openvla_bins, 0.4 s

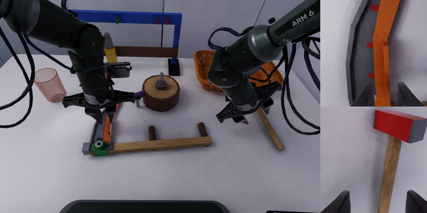R 265 23 489, 62 45 64, 77 -52 -37, 49. L -146 31 469, -3 68 73, 99 -7 10, 21. Camera 439, 3 -65 -76

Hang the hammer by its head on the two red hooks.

134 127 130 132 144 135 129 128 128 128 128 128 128 56
